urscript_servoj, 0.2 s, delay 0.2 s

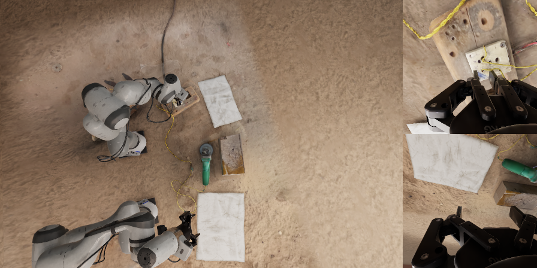R joints -3 -64 -6 -161 -3 126 -7, 347 -303 408, 48 -2 -88, -2 100 -4, 87. L joints 1 5 30 -149 -6 153 38, 376 482 88, 0 0 -100, 2 100 0, 25. Camera 431 -49 1406, 4 18 -98, 98 -22 0
servoj([-0.0603, -1.1167, -0.0995, -2.8099, -0.0598, 2.1958, -0.1257]) # right
rq_move(1) # right
servoj([0.0134, 0.0905, 0.5304, -2.5970, -0.1028, 2.6679, 0.6682]) # left
rq_move(183) # left

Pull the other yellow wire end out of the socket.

servoj([0.0195, 0.1247, 0.5166, -2.5967, -0.1442, 2.6975, 0.6974]) # left
rq_move(184) # left
